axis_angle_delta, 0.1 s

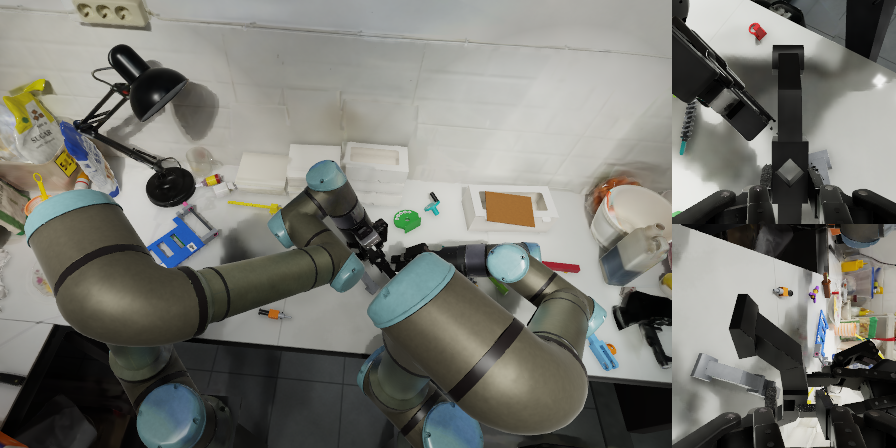R 392 -183 166, 15 88 -44, 7 44 90, 34. L 415 -125 156, -8 -43 -90, -59 74 -30, 31. Camera -96 -38 1053, 56 2 -83, 6 -100 2

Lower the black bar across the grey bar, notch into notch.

right position: 0.0 -0.2 0.2; rotation: 0.08 -0.43 -0.90 0.1; gripper: 3.4
left position: 0.0 0.0 0.0; rotation: 0.85 0.53 0.04 0.1; gripper: 0.0
